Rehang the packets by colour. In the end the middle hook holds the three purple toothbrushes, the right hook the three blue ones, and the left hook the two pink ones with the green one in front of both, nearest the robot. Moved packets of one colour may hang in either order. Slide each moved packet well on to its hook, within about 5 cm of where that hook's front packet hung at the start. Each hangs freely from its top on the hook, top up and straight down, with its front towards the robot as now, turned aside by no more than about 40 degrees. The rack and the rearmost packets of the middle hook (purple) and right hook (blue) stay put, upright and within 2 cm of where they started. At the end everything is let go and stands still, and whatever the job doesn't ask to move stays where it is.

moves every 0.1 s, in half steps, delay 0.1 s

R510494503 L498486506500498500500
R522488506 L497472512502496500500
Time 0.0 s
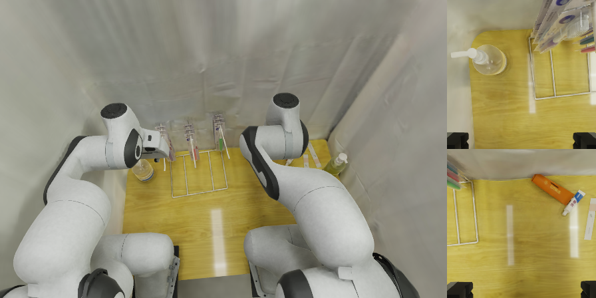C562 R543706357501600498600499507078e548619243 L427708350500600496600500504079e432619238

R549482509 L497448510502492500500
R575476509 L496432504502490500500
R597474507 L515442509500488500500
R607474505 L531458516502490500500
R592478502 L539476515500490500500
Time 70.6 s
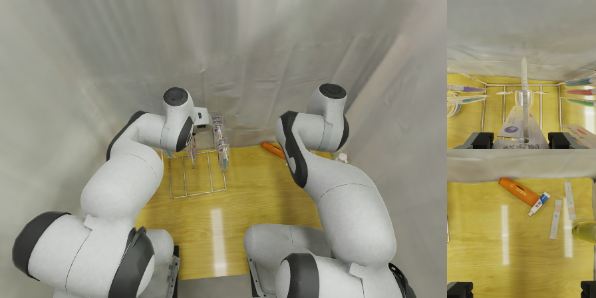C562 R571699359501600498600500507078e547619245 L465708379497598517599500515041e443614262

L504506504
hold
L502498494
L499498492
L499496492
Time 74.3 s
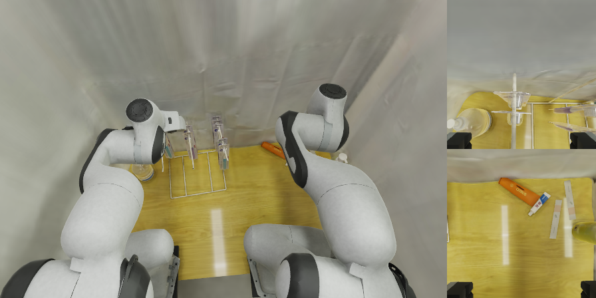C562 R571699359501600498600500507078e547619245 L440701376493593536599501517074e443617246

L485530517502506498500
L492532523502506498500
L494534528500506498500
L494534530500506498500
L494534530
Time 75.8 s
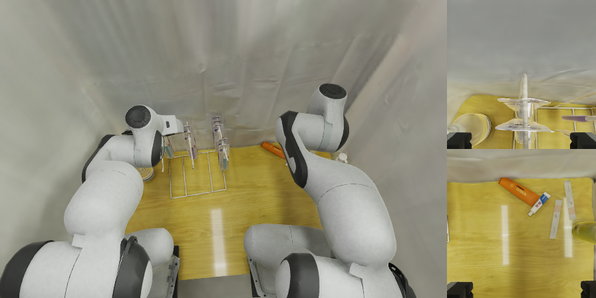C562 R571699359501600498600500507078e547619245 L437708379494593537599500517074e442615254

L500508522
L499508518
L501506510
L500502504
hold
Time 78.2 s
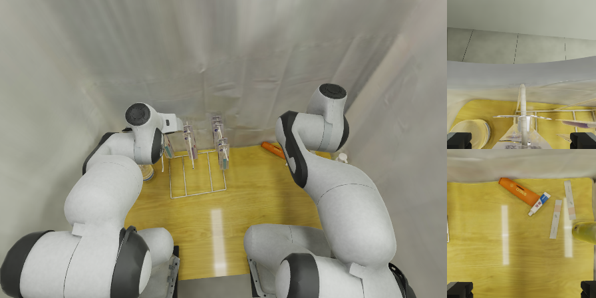C562 R571699359501600498600500507078e547619245 L437709381494593537599500515069e441615257

L502500502500500500495
L502500502500500500495
L502500502500500500495
L502500502500500500495
L500500502500500500495
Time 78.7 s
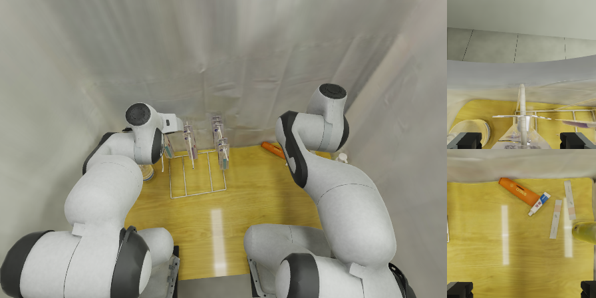C562 R571699359501600498600500507078e547619245 L437709381494593537599500515057e442615257

L500500502500500500495
L500500502500500500495
L500500502500500500495
L500500502500500500495
L500500502500500500495
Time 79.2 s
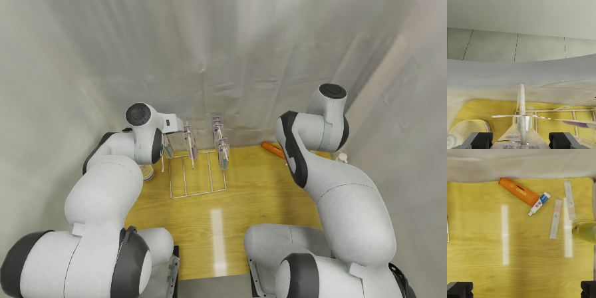C562 R571699359501600498600500507078e547619245 L437709381494593537599500514043e442615257

L500500502500500500495
L500500502500500500495
L500500502500498500495
L500500502500498500495
L500502500500498500507
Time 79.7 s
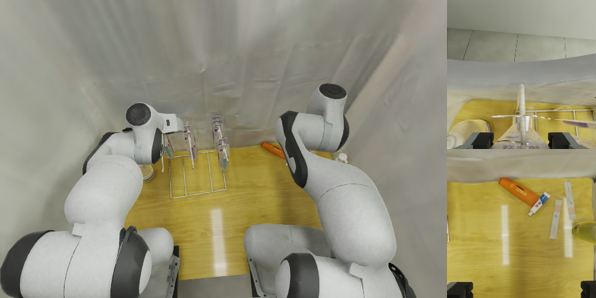C562 R571699359501600498600500507078e547619245 L437709381494593537599500515041e442615257

L500504500
L501500488496500498500
L504498478494500498500
L507496461492500499500
L511496449488500497500
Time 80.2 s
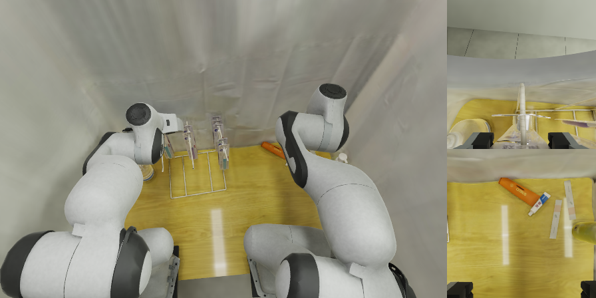C562 R571699359501600498600500507078e547619245 L437709380494593536599501515041e442615255

L514496439488500497500
L518494435490500495500
L517496431490500495500
L517494431489500493500
L517494431491500493500
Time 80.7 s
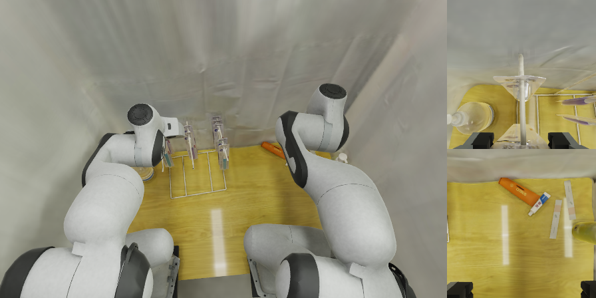C562 R571699359501600498600500507078e547619245 L439709372493596528599503515041e443617248

L517496431491500493500
L519496433491500491500
L519496433491500491500
L519496433491500491500
L519496433491500491500
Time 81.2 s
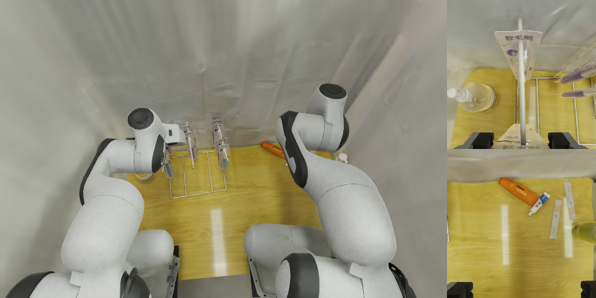C562 R572699359501600498600500507078e547619245 L441708362493597522599504515041e443620239

L519498433491500491500
L520498435491500491500
L522498434491500491500
L522498434491500489500
L522496434491500489500
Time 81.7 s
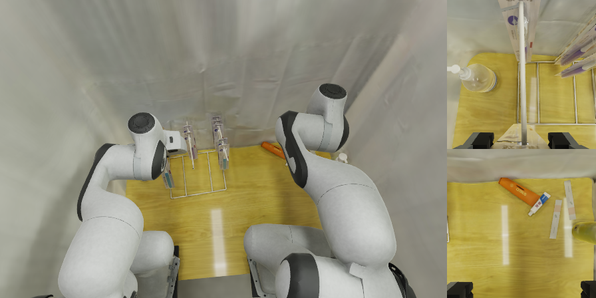C562 R572699359501600498600500507078e547619245 L442708353493599515599505515041e442624230

L522496434491502489500
L522498434491502489500
L524498434491502489500
L524498434491502489500
L524498434491502487500
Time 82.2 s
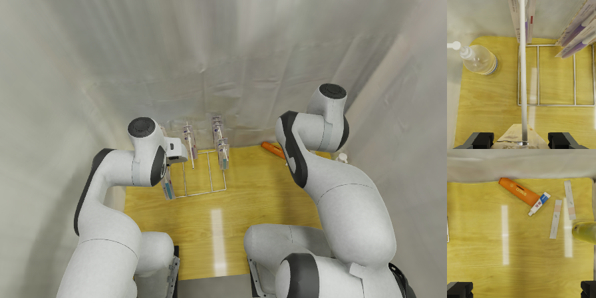C562 R572699359501600498600500507078e547619245 L444707343494600507599505515041e441629223

L529500432493502486500
L533502430493502486500
L554504444501502488500
L572506461507502489500e477544449
L593506480514504493500e479532463
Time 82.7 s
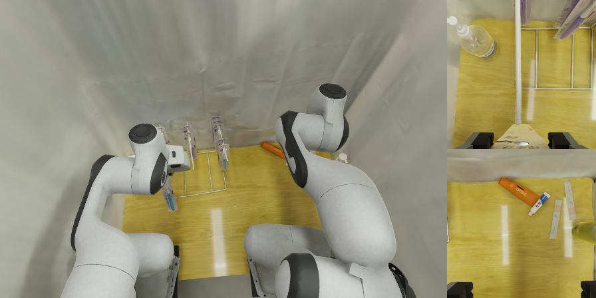C562 R572699359501600498600500507078e547619245 L449707335496600504599503516041e439634215

L604506491518504495500
L602504501520504497500
L605502507522504495500
L607500509522504495500
L611496510520504495500
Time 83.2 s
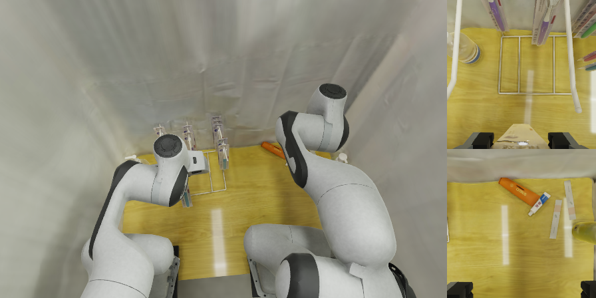C562 R572699359501600498600500507078e547619245 L465707335493598517599504516041e438637212

L593498508514504493500
L597498509510504493500
L603500511507504491500
L615500512507504491500
L603502509503504492500
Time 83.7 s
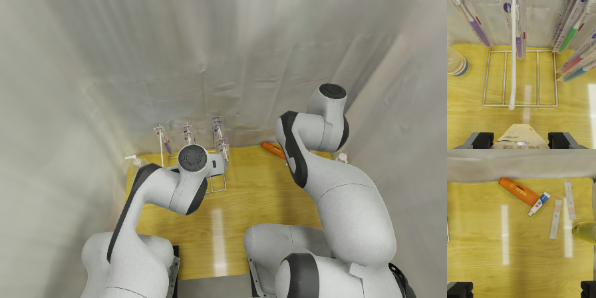C562 R572699359501600498600500507078e547619245 L479705337491595529599504516041e439637213

L605504509501504492500
L607504513503502492500
L611502514505502492500e543470545
L610506519505502492500
L602506519503502492500
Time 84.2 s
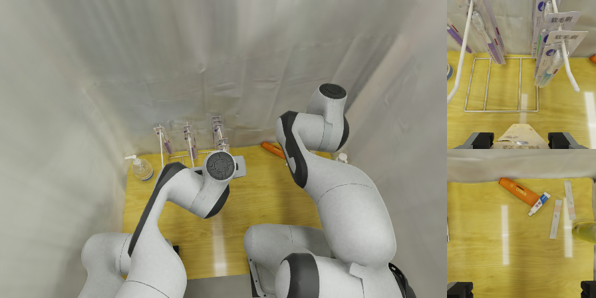C562 R572699359501600498600500507078e547619245 L495705338491593537599504515041e444634217

L583508518499502492500
L560508528497502490500
L542508535495502490500
L529508540493502490500
L524508534493502492500
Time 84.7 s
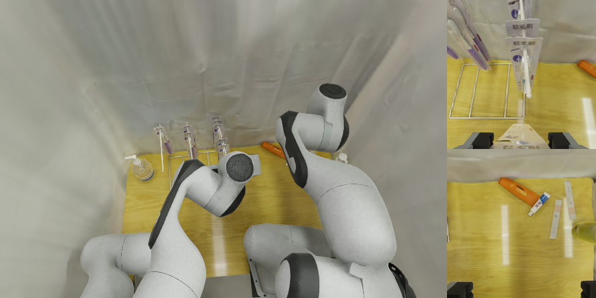C562 R572699359501600498600500507078e547619245 L503706342491591540599503516041e450632221

L520506531493504492500
L516504527494504494500
L512502525496506494500
L511500519496506496500
L511500519496508496500
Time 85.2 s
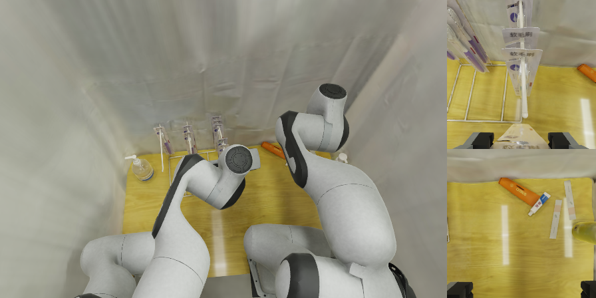C562 R572699359501600498600500507078e547619245 L503707346492592538598502518041e453630225

L513500519496508496500
L511500519496508496500
L509500519496508496500
L511500515496508496500
L513500513496508496500
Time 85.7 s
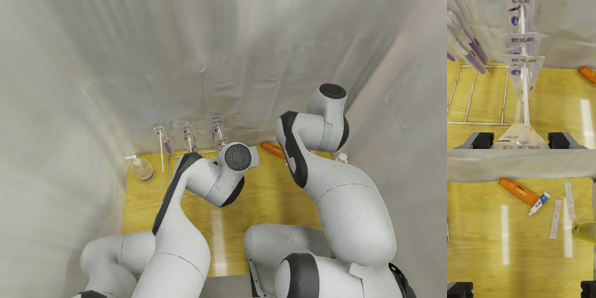C562 R572699359501600498600500507078e547619245 L503707347491592539598502518041e453629226

L515500511496508496500
L515500509496508496500
L515500509496508496500
L513500509496508496500
L509500507496504496500
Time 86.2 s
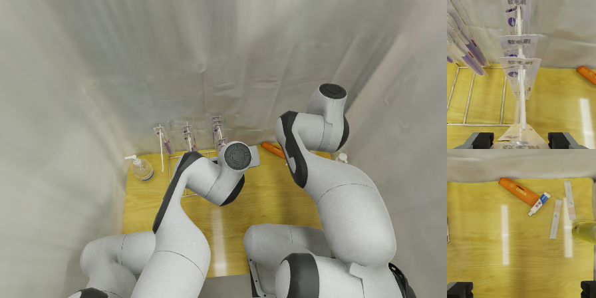C562 R572699359501600498600500507078e547619245 L504706348493592538599501516041e453628228

L504500504
hold
hold
L498498498
L498498496
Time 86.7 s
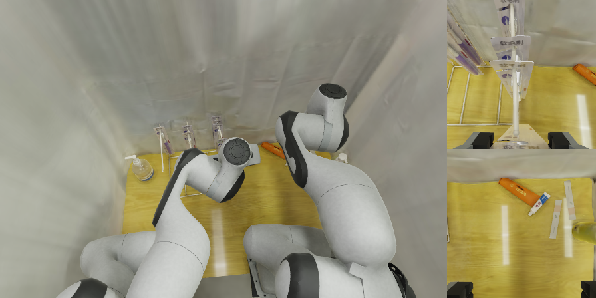C562 R572699359501600498600500507078e547619245 L505707349495593536599500514041e453627230

L498498496
L498498496
L498498496
L498498496
L498498496
L498498496
L498498496
L498498496
L498498496
L496498498
L496498498
L496500498
L496500498
L496502498
L496502498
hold
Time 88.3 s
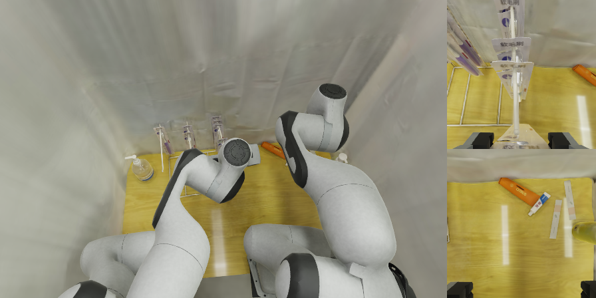C562 R572699359501600498600500507078e547619245 L504706349494593537599500515041e453627230

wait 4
L502502502
L502502506
L503502510
L503502514
L503502518
L501502520
L498502522
L496502524
L498502522
